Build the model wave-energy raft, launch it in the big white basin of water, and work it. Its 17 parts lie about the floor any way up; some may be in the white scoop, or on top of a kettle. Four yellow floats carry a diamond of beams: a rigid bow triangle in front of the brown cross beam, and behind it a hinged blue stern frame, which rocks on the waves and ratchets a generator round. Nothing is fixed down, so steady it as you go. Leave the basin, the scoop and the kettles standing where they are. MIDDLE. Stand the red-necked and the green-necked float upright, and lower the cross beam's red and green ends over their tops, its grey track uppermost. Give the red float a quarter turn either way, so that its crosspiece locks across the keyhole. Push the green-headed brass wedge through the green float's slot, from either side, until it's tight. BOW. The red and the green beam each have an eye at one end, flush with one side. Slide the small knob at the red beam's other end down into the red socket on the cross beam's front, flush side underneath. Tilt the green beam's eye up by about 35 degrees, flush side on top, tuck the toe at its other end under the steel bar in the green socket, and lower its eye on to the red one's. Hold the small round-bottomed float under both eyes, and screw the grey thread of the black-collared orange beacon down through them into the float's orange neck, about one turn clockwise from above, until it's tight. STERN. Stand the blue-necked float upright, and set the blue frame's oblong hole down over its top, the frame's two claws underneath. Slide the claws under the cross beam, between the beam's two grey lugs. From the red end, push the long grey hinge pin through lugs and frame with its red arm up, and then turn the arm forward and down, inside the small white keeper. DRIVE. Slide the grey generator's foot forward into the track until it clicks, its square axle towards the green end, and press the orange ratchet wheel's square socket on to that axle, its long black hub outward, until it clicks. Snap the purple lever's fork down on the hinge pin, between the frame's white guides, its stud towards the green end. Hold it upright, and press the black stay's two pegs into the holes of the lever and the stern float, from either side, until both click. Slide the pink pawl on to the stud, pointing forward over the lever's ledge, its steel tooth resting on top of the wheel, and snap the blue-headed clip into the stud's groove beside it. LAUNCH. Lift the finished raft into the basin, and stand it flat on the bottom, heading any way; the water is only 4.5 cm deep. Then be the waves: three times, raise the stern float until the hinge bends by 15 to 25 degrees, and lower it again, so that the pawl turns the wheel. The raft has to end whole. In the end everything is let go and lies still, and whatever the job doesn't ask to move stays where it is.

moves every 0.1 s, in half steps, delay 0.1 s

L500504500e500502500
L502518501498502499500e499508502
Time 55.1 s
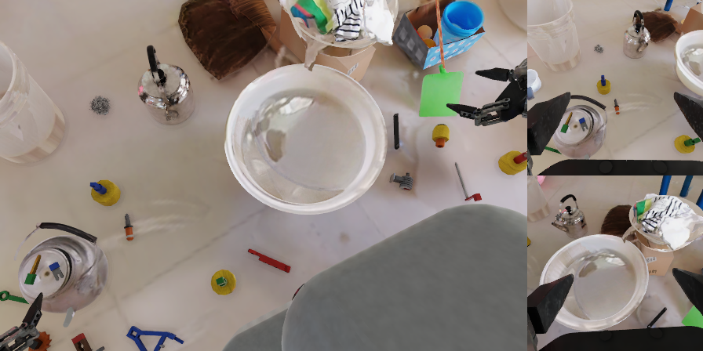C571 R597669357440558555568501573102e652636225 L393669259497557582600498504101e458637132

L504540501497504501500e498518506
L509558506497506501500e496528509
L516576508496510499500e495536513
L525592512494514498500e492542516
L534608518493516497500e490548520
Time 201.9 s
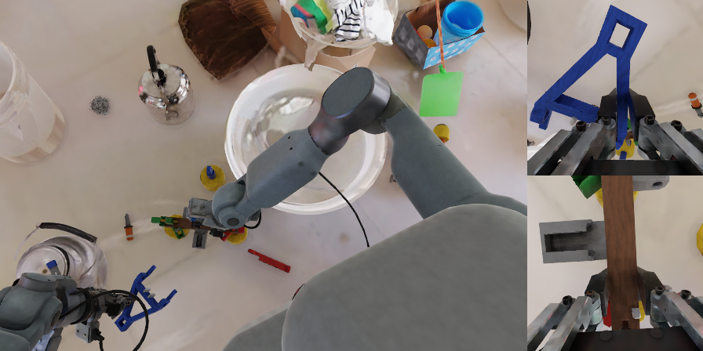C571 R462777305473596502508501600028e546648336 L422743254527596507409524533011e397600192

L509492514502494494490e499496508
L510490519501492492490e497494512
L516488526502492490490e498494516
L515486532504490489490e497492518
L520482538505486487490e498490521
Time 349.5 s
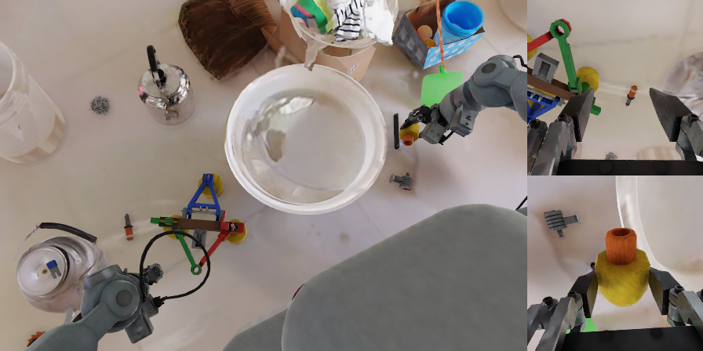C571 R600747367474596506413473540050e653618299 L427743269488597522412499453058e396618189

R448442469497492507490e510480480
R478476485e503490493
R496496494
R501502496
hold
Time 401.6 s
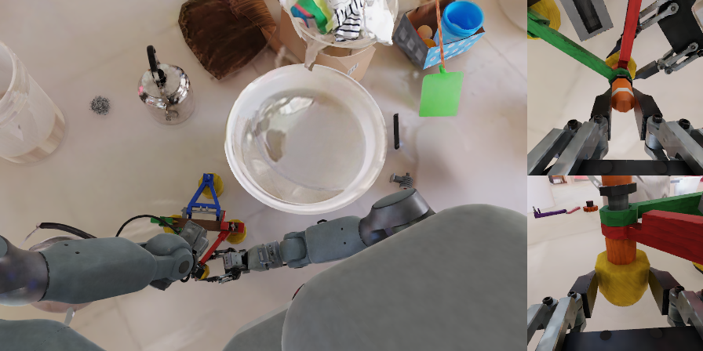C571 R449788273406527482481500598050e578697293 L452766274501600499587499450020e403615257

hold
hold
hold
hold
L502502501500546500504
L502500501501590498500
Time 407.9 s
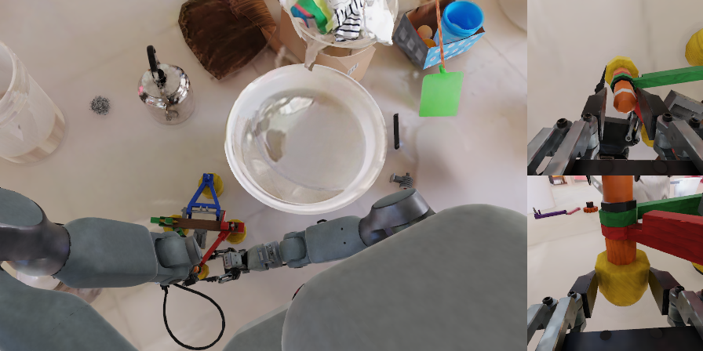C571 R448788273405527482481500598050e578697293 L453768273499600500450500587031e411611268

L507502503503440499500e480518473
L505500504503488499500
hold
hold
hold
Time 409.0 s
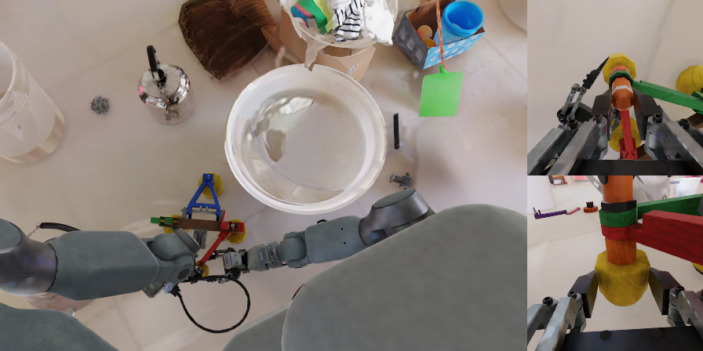C571 R448788273405527482481500598050e578697293 L453768274499600501429499571020e407614262

L500500500500500500481
L500500500
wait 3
L500500500500524500490
L500500500500550500490
L501500498498560499490e550468565
L499500497498558499490e555468567
L498500499499534502490
L497500497499510502490
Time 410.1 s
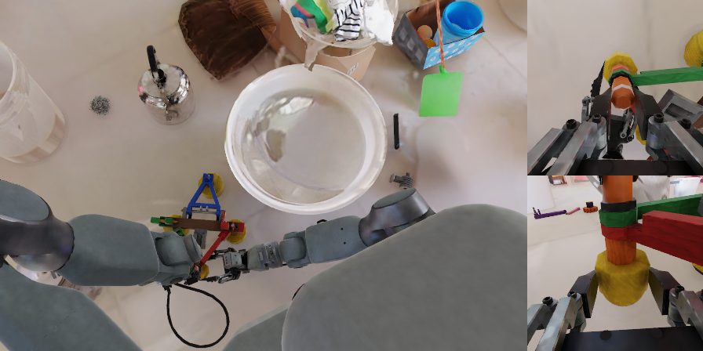C571 R448788273405527482481500598050e578697293 L454768274500600501465499594021e415609272

hold
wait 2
L498500499500526500490
L498500499500550500490
L499500497500558500490
L498500499500558500490
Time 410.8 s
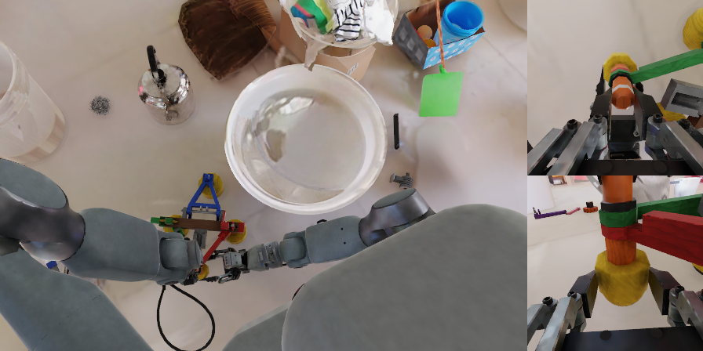C571 R448788273405527482481500598050e578697293 L453768273500600501489499599020e420607277

L498500499499534502490
L496500499499510502490e502500501
Le490502492
hold
hold
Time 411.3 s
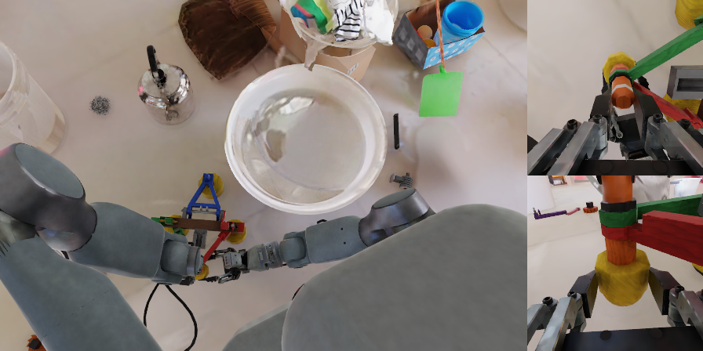C571 R448788273405527482481500598050e578697293 L453768273500600501509499600020e426605282

hold
L498500499500524500490
L498500499500548500490
L498500499499558502490
L498500499499560502490e526494517
L498500499498536499490e502498501
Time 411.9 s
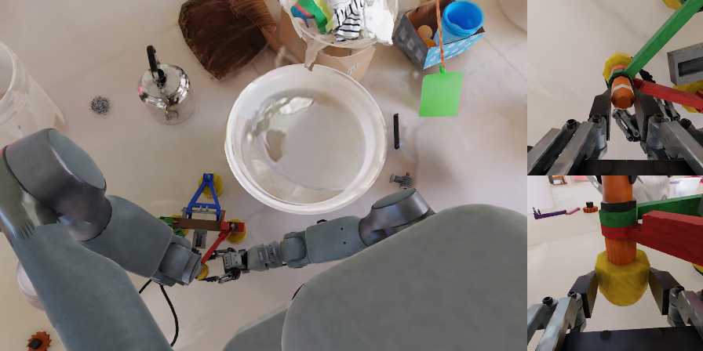C571 R448788273405527482481500598050e578697293 L453768273500600501548499588021e431604286

L500500500498506499490
hold
hold
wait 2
L500500500500500500514
L500500500500500500511
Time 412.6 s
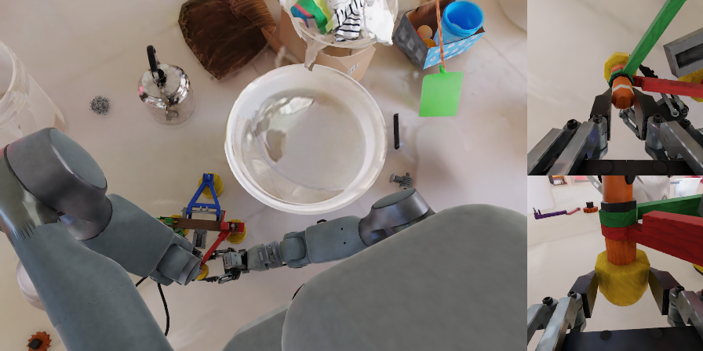C571 R448788273405527482481500598050e578697293 L453768273500600500550499587021e432604286

L500500500500500500509
hold
hold
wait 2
L499488502
L499476502
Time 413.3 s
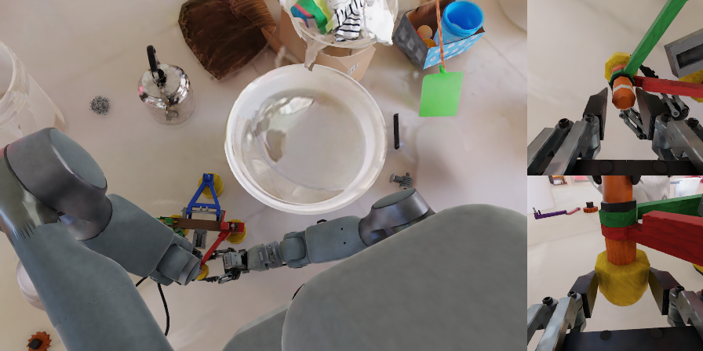C571 R448788273405527482481500598050e578697293 L453767273500600500550500587030e431603285

L500468500
L501468496e483470483
L501470496e482472480
L502470501
L501470503503500499525
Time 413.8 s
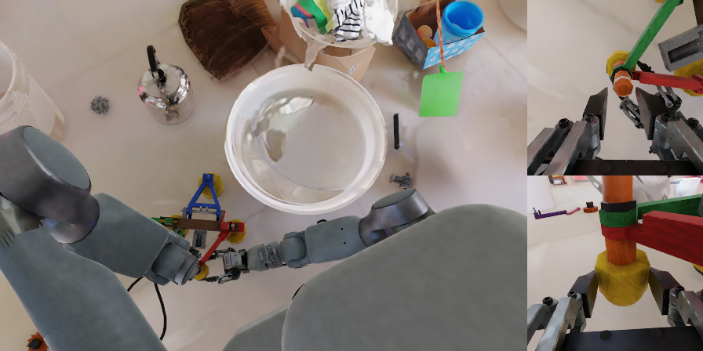C571 R448788273405527482481500598050e578697293 L453761273500600500550500587030e429597283

L500470500500500500525
L501476498500500500517
L502486501
L503496499
hold
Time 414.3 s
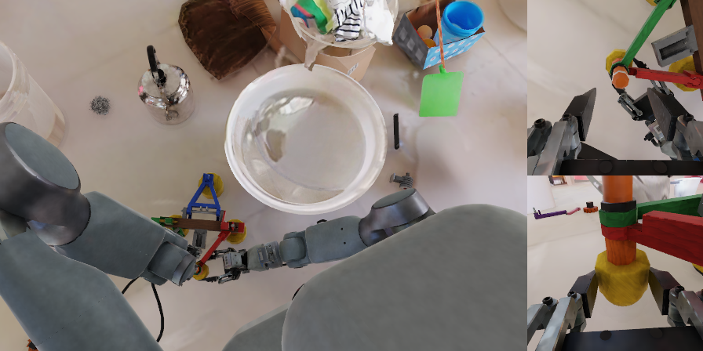C571 R448788273405527482481500598050e578697293 L453756273500600501550499587054e429592281

hold
R500500500501500498514
R500500500501500498511
R500498500500500500509
R496492499
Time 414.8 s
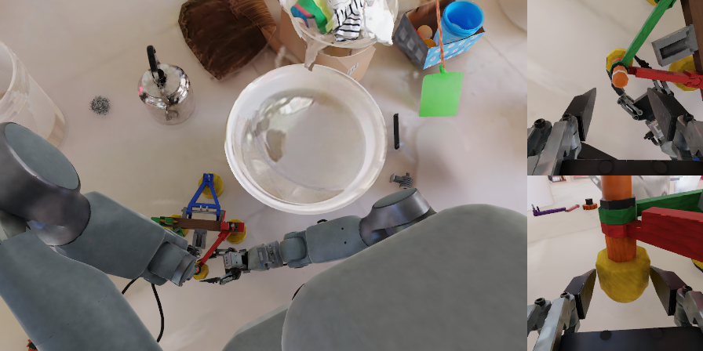C571 R449789274406528482481500598059e579697293 L453756273500600501550499587054e429592281

R496494499
R496496499
hold
R522490504
R542484508
R549488511
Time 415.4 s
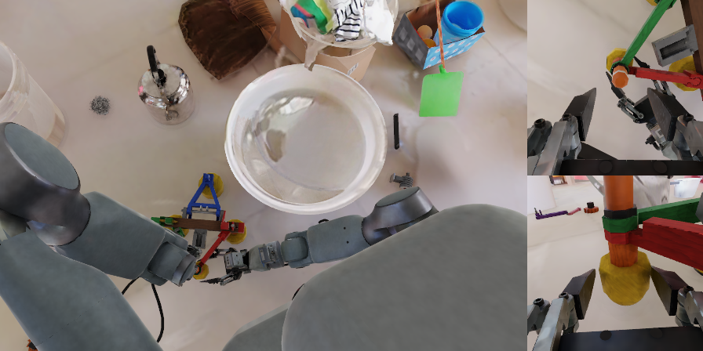C571 R453786274406527482481500598059e581696294 L453756273500600501550499587054e429592281

R526492504
R520492499
R523494502e531498493
R528496505e533498492
R521496506
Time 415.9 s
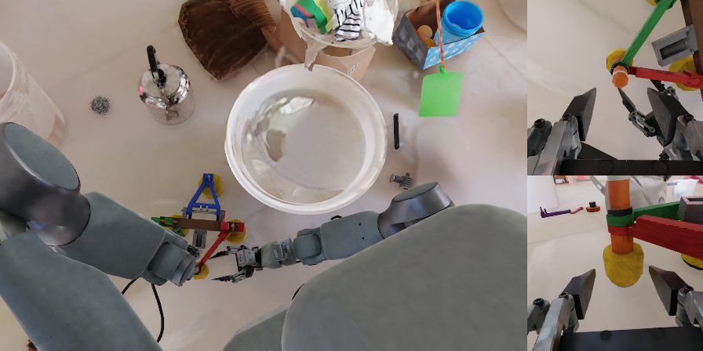C571 R460785275406528482481500598059e589694296 L453756273500600501550499587054e429592281

R516494504
R512496503
R509498504
R509498504
R511498504e517500489
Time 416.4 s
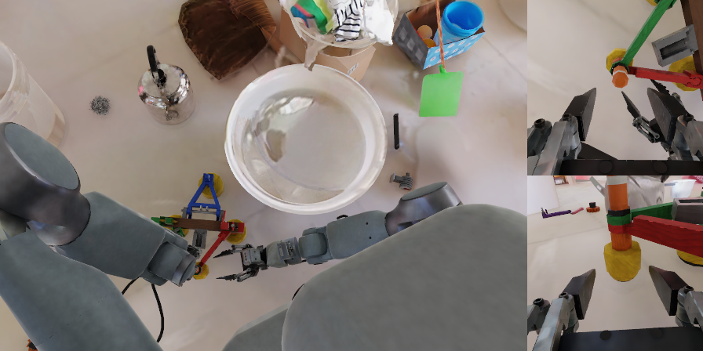C571 R462784276406528482481500598059e593694296 L453756273500600501550499587054e429592281

R512498503e518502488
R509500504
R506500502
hold
hold
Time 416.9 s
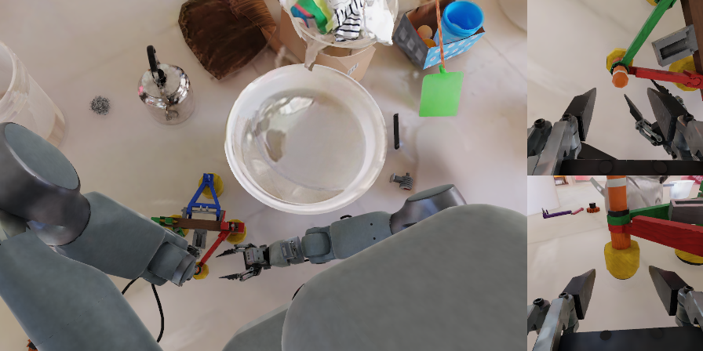C571 R464783276406527482481500598059e597693295 L453756273500600501550499587054e429592281

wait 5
R506492502e511496504
R522468509e537482516
R542436514e568462529
R551406513e587446536
R550390504e588438534
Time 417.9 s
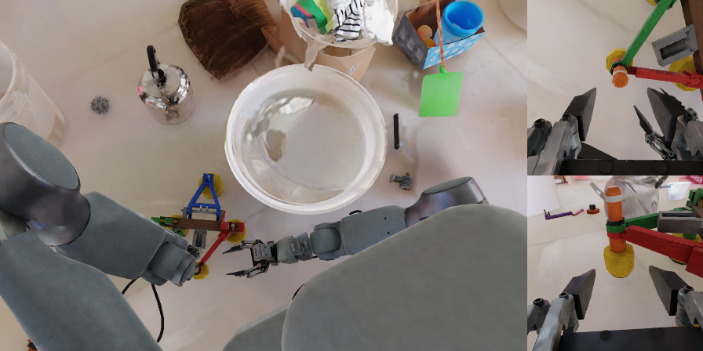C571 R471776279406529482482500598059e604689298 L453756273500600501550499587054e429592281

R540396496e575442527
R524426494e547460516
R507462494e519482507
R500488496
hold
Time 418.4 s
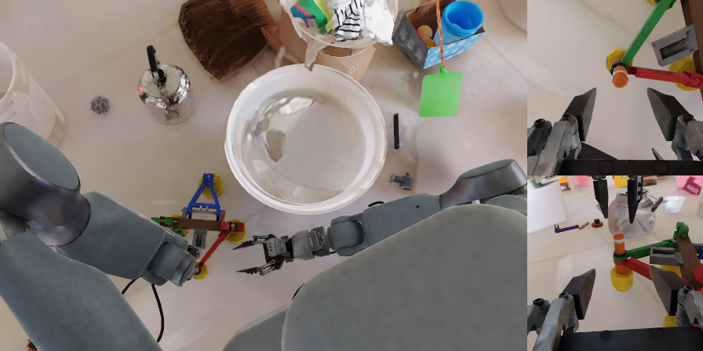C571 R478759278406527482481500598059e618678303 L453756273500600501550499587054e429592281

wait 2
R503502503502500501500e501498503
R509502506509496499500e502494507
R519506507517492500500e506486513
R529508514525488501500e507480520
R539510515530482499500e509472525
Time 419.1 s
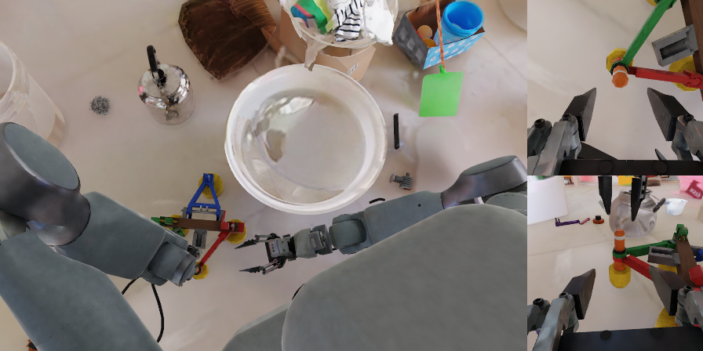C571 R481760279406529480477491597059e619676305 L453756273500600501550499587054e429592281

R548514521537478499500e514466529
R553510523540476501500e514462531
R561512524542474502500e515456532
R570512525542472502500e518452531
R577510524542468502500e519448529
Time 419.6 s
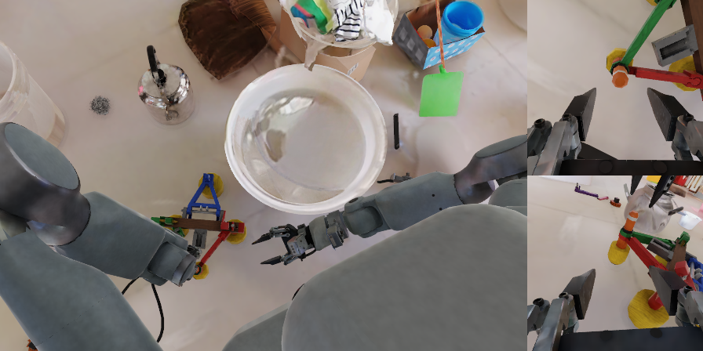C571 R496763285412538471455455578059e623666312 L453756273500600501550499587054e429592281

R585510525543466500500e521446528
R587510525542466502500e523444524
R590508522539466500500e522446520
R595510520535466499500e522446515
R593506519530466499500e522448511
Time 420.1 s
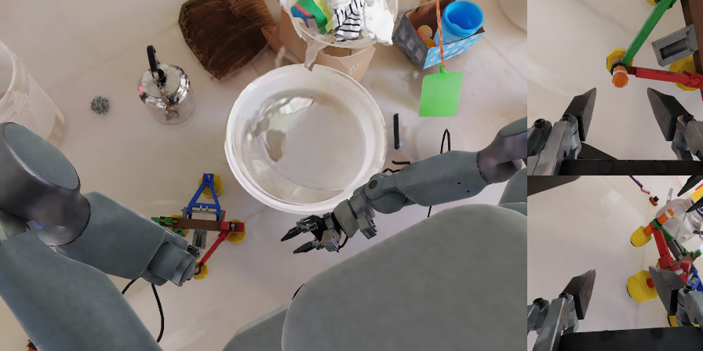C571 R519766290423550461437433539059e628653318 L453756273500600501550499587054e429592281

R591506514529468498500e520454508
R587506515525472497500e519456505
R580506510520474497500e518462503
R568502507516478498500e515468500
R559502508512482496500e513474499
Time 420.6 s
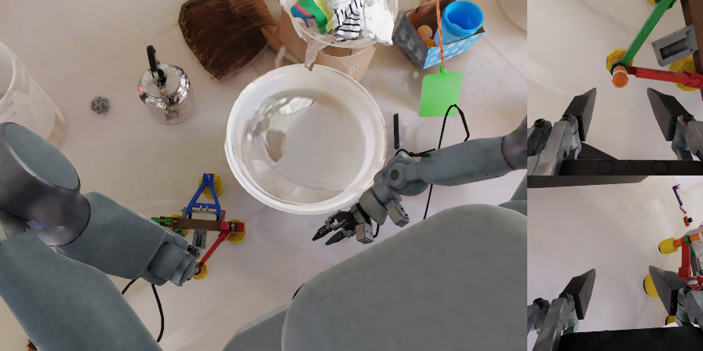C571 R539768292434560455430429508059e633643319 L453756273500600501550499587054e429592281

R543500504508486497500e509480499
R523498502504492500500e504490500
R509498499e503496499
hold
hold
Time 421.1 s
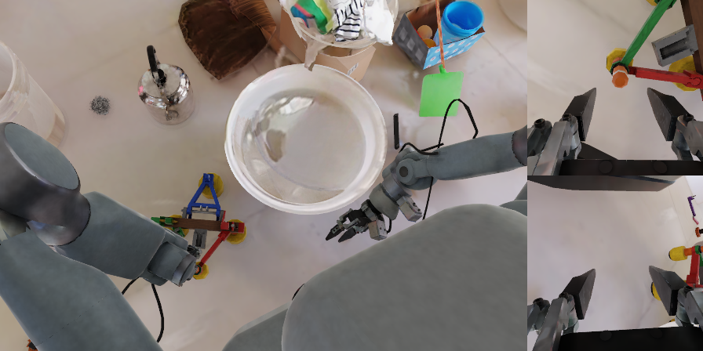C571 R546768293439563453429430498059e635639319 L453756273500600501550499587054e429592281

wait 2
R504504500501498498500e500500500
R519512505506492496500e499496502
R538522513516484493500e500490504
R558532527523478490500e500486504
R573538537529472488500e500482506
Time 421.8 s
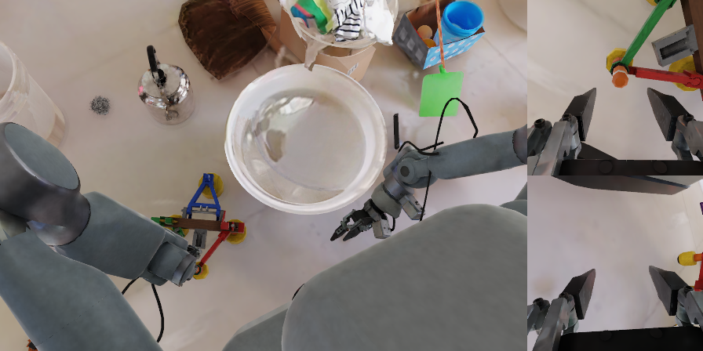C571 R552771294445569453427433487059e635638319 L453756273500600501550499587054e429592281

R585542551533466487500e499480508
R599542566536462484500e500478506
R606540580539460483500e502476507
R605534593541458484500e502474507
R604526601541456484500e502474505
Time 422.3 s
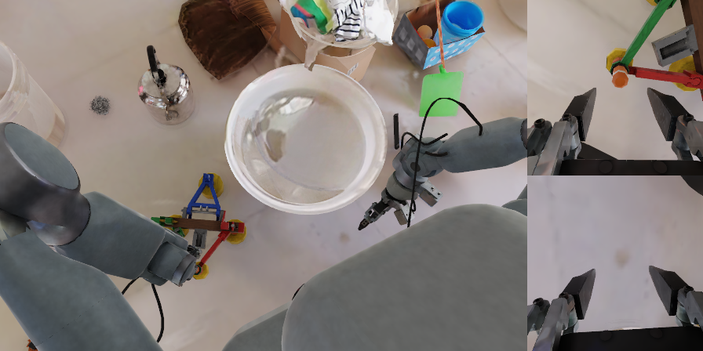C571 R579783310473590465434456439059e635632321 L453756273500600501550499587054e429592281

R598516607539458483500e503474503
R591506608536460484500e503474503
R581500607536462486500e504476501
R573494599530464488500e504478501
R559490585526468489500e502482501
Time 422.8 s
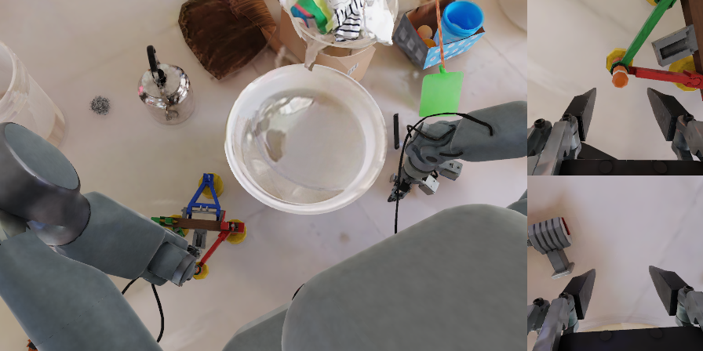C571 R602785336494599489460488409059e636627322 L453756273500600501550499587054e429592281

R544488573521474491500e502484501
R531490553516482493500e503488499
R519494533510490497500e503494499
R508498514e500496500
R504498506
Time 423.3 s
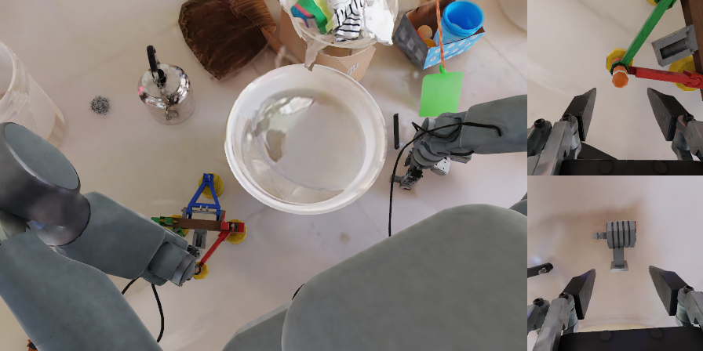C571 R609783347500600500473500404059e636624321 L453756273500600501550499587054e429592281

R500498504
R499500504
hold
hold
R499522502500500500484
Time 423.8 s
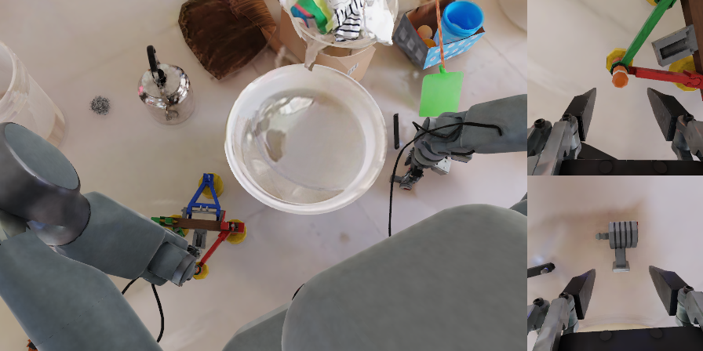C571 R609783348500600501473501404059e636624322 L453756273500600501550499587054e429592281

R497542501500500500483
R497554501498500499476
R499554502498500499485
R501554503501498498491
R502552501
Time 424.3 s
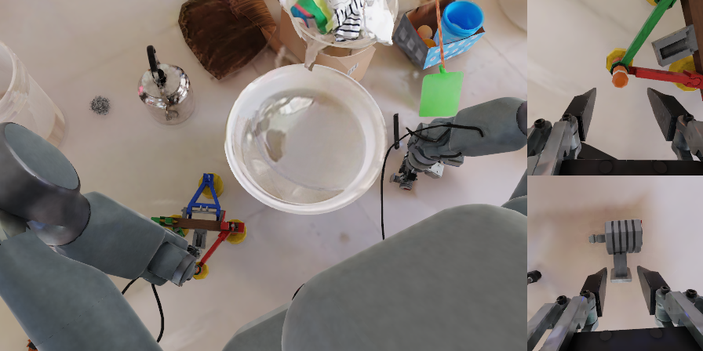C571 R608794348499600500473500404033e629631326 L453756273500600501550499587054e429592281

R500534500
R501514503500500500468
R499504504500500500468
R496502500500500500478
R496500500499500502486
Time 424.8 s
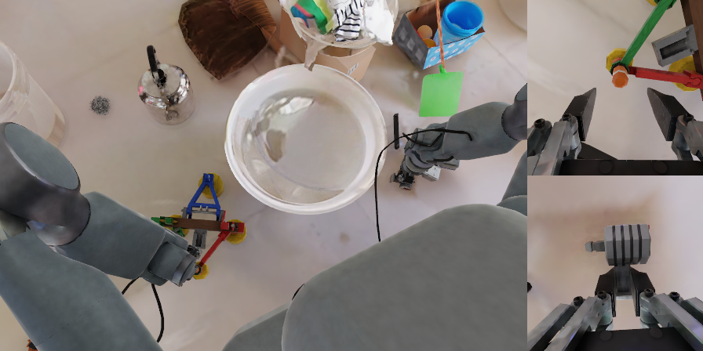C571 R609799348500600500473500404015e626635328 L453756273500600501550499587054e429592281

R496500500499500502486
R496500500500500500486
R496466500
R496430500
R497446501
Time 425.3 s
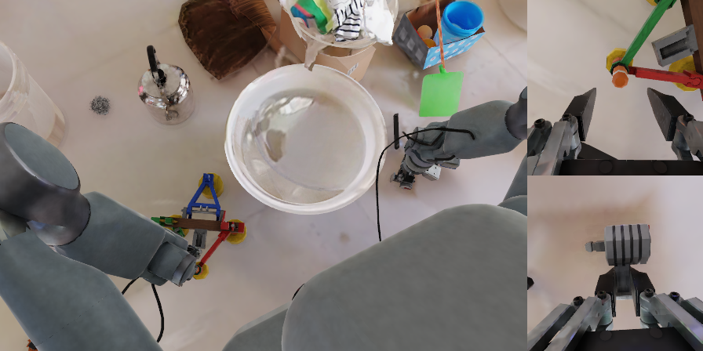C571 R609793348501600500473500404015e628633327 L453756273500600501550499587054e429592281

R494482498
R497498497
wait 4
R500500494499502502490e503500497
R499504480497508503490e510504491
R496506460491514505490e517508485
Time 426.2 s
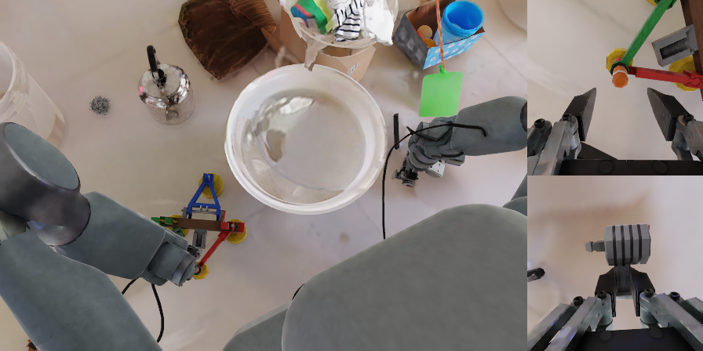C571 R608790347499600500472500404015e632629325 L453756273500600501550499587054e429592281

R493508441488522508490e522510476
R491506430486530509490e529512469
R491502419482534512490e537510461
R490496417480540514490e542506454
R493486418480544514490e544500448
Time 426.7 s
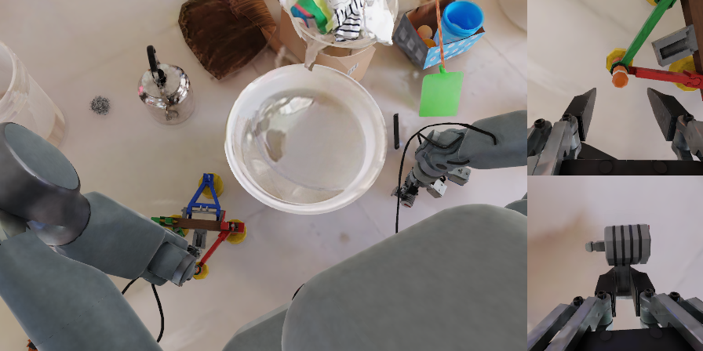C571 R606791331489599488450485415015e638631318 L453756273500600501550499587054e429592281

R496476428482548512490e545490445
R501464438482550512490e545480445
R506450453482550514490e543470444
R510438474484550513490e538458446
R516428493489550511490e534446451
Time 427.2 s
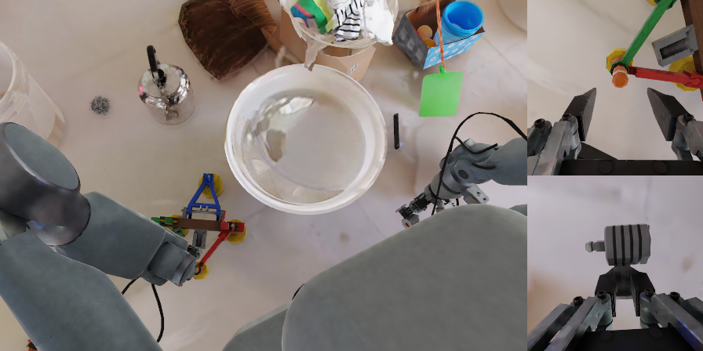C571 R606780315468593481420463452015e649624304 L453756273500600501550499587054e429592281

R515418510491546512490e527436459
R515408527493542512490e517428468
R512400547496538511490e508422480
R501394558498534510490e497416492
R487394566498526510490e486414508
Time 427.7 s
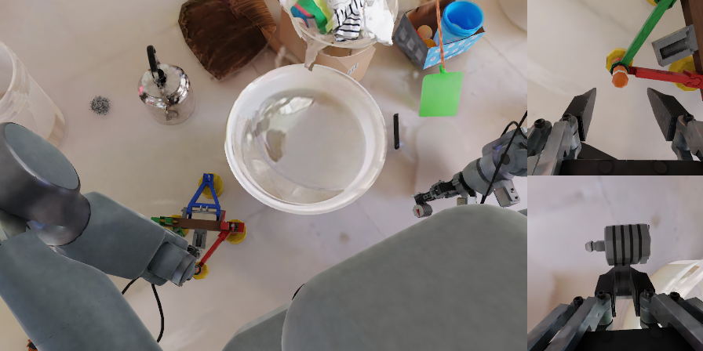C571 R608759322454588490413453485015e654609296 L453756273500600501550499587054e429592281

R470394566499520513490e476418518
R454398568499516513490e468424528
R437406561499510513490e460432536
R418414556498506516490e455442545
R403424544493502517490e451452549
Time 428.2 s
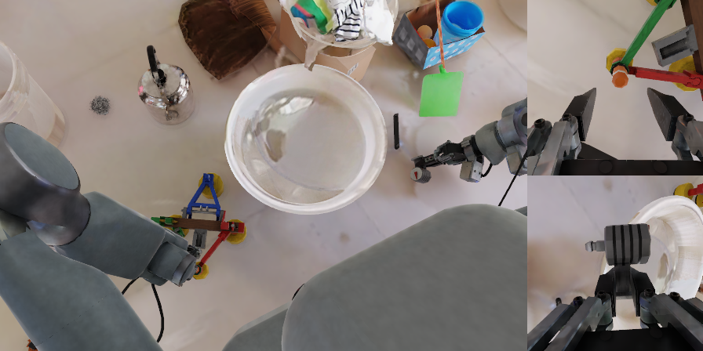C571 R595731341441581498419441501015e646589303 L453756273500600501550499587054e429592281

R396436530492498514490e448462551
R389446519492498516490e448472551
R391456509492496516490e451482549
R399466499492496516490e454490546
R410472495490496513490e459494540
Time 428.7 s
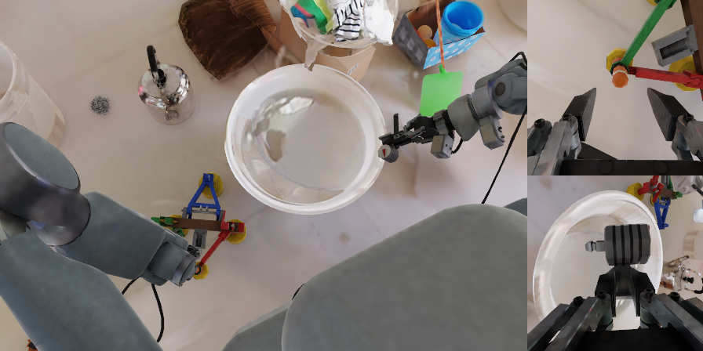C571 R571718347431572493427431504015e635582313 L453756273500600501550499587054e429592281

R426482491492496510490e468498533
R445486493494496509490e476500523
R466492493496498505490e486502514
R486498497e493500506
R496500499
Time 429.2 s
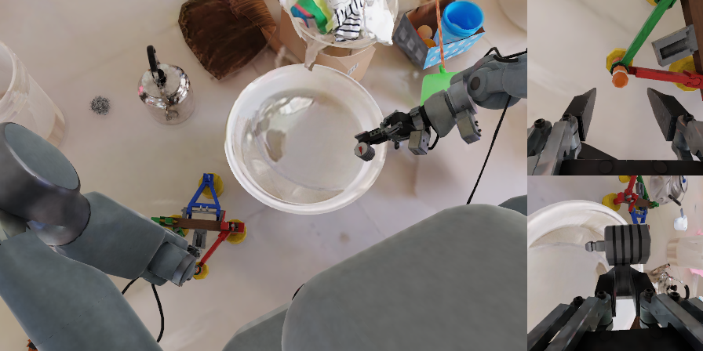C571 R557714345426567488432427507015e628581319 L453756273500600501550499587054e429592281

hold
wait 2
R500498506501502503490e503502497
R503496520503510503490e515506489
R509492542506524507490e531510476
R517490560506536511490e547518463
